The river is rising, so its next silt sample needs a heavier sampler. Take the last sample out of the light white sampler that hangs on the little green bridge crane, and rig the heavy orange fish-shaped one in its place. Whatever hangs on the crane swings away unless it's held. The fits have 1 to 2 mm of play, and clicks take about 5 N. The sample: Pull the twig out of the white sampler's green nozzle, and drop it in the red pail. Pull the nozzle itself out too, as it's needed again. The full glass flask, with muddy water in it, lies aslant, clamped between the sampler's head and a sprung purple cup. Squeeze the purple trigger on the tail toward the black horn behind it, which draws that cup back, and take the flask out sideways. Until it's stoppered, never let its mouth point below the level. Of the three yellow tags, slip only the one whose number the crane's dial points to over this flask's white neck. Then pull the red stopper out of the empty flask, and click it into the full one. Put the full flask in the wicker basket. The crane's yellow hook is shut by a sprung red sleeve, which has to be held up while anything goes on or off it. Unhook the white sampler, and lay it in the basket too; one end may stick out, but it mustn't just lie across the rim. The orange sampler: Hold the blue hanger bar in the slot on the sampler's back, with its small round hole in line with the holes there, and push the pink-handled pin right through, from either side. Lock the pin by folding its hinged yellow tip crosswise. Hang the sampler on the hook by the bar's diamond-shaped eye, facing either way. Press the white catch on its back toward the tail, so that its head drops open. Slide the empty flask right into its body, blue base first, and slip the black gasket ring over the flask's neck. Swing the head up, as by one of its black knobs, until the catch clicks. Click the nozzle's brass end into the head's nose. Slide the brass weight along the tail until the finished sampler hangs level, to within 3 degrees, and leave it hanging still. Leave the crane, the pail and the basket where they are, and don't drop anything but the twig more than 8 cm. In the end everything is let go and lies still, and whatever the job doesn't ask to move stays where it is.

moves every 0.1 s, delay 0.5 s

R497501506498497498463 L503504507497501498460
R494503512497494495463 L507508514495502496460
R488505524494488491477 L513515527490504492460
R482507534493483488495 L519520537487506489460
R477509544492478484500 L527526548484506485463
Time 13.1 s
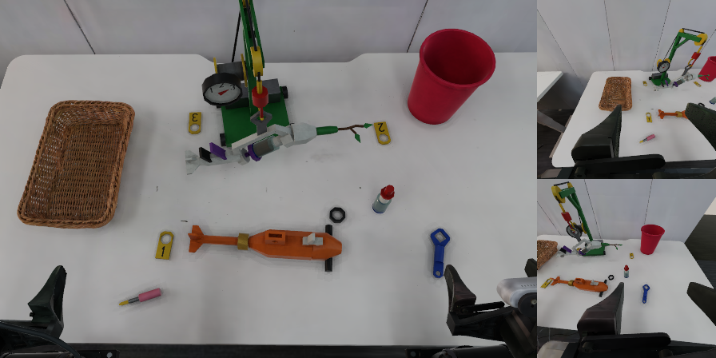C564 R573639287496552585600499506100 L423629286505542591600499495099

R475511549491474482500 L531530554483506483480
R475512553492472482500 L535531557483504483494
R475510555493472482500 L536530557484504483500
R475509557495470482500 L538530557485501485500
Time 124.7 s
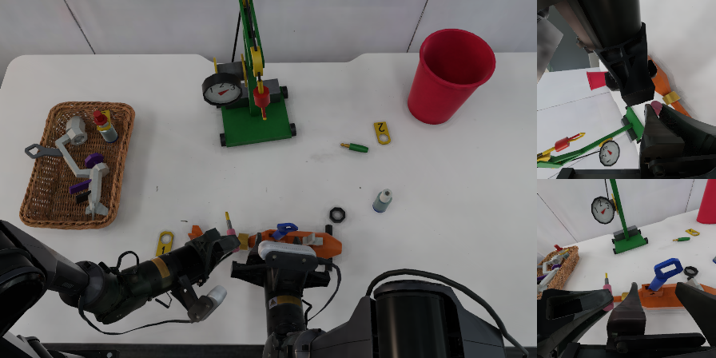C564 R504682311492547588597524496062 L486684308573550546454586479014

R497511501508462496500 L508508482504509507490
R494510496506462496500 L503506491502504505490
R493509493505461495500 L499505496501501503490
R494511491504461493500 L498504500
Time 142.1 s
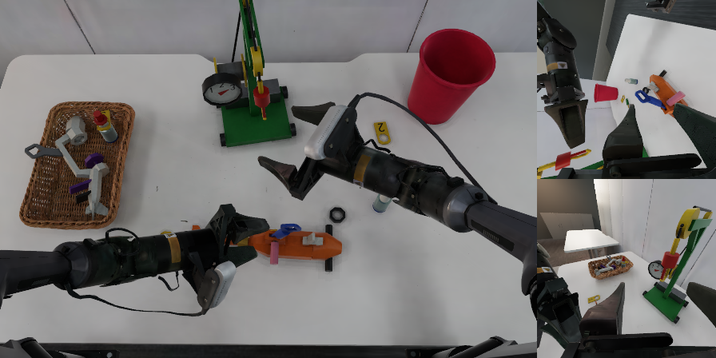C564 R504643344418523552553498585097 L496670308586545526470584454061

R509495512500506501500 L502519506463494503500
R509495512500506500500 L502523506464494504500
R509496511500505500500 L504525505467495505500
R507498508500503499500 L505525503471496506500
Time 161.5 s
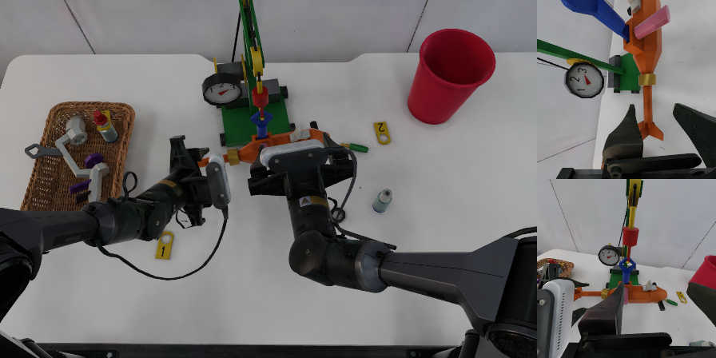C564 R510652344489534593599492515098 L471682348531565570515569429061

hold
hold
hold
hold
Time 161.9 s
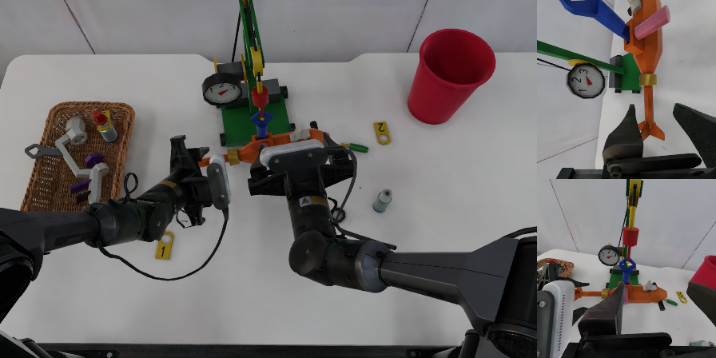C564 R510652344489534593599492515098 L471682348531564571514570430061

R497506506500500504500 L501507505500499500479
R495511512500500507500 L503513510500498500479
R492518520499500511500 L505515514500498500489
R490523526499500513500 L506511517
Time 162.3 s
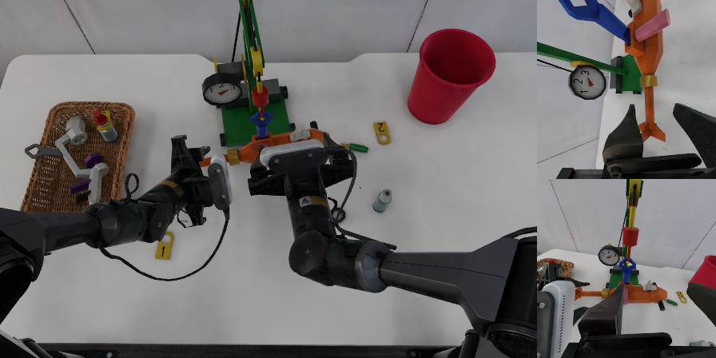C564 R510652344489534593599492515098 L472681348531563571514571431061

R489525528498499514500 L507508518
R488525528498499514500 L506507517
R490521525499499511500 L504503513
R492517522499499508500 L502499509
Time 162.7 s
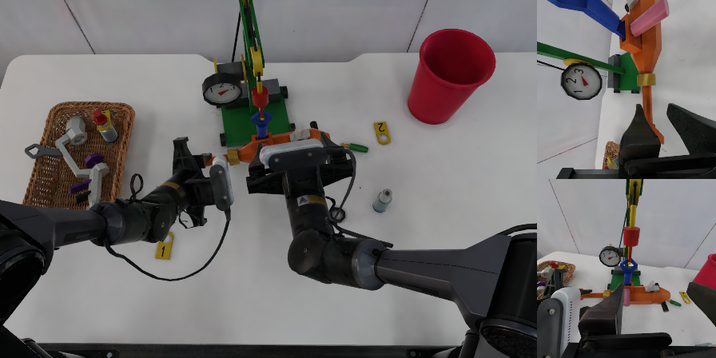C564 R509654345487533593599496515098 L472685349530564571513571431041

R495513519499499504500 L500497506
R496511518 L499497506
R498508512 L499497505
R499506507 L499497505
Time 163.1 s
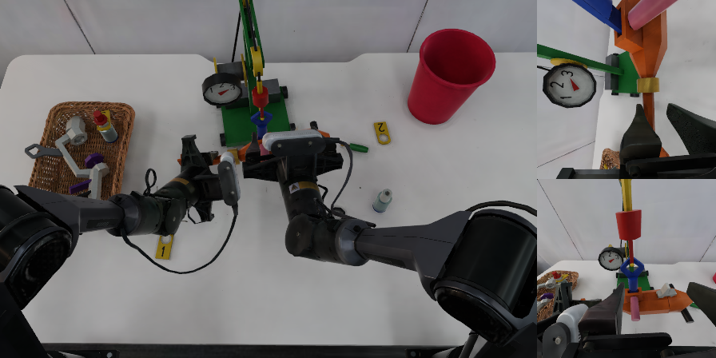C564 R506661354483533593598511514098 L474689353529564571514570430040

R500504503 L500497504
R500504502 L500498503
R501504501
R501504501
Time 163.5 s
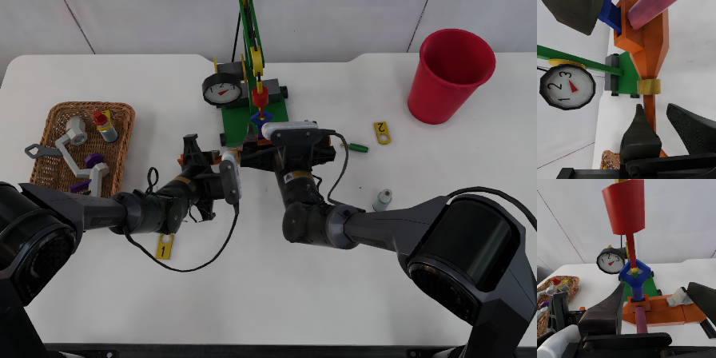C564 R504665360481532593598516514098 L474689353529564571514570430040

R501504501
R501503501
hold
hold
